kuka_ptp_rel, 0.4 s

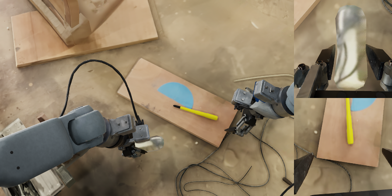R joints -37 55 -14 72 -5 -22 -56, 472 -151 111, 12 45 -89, 97 -26 0, 101. L joints 24 -44 54 -85 -25 23 26, 376 103 80, 10 -45 -88, -98 -22 0, 44. Camera 98 79 1196, 36 2 -93, 5 -100 0

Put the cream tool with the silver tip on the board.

R: PTP_REL {A1 0.06, A2 0.11, A3 -0.02, A4 -0.12, A5 -0.03, A6 -0.01, A7 -0.01}
R: GRIP(101.3)
L: PTP_REL {A1 0.08, A2 0.05, A3 0.00, A4 -0.11, A5 0.00, A6 0.02, A7 -0.08}
L: GRIP(0.0)
